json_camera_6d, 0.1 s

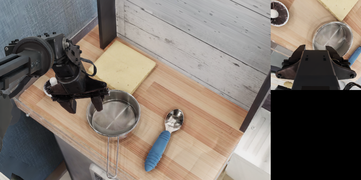R -88 25 651, 17 54 83, 99 -10 -14, 43. Camera 620, 0 -55 -83
{"arm": {"position": [-0.088, 0.025, 0.651], "rotation": [-0.010, -0.838, 0.545, 0.985, -0.101, -0.138], "gripper": 0.043}}

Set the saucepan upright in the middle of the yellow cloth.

{"arm": {"position": [-0.087, 0.031, 0.654], "rotation": [0.004, -0.838, 0.546, 0.985, -0.090, -0.144], "gripper": 0.042}}
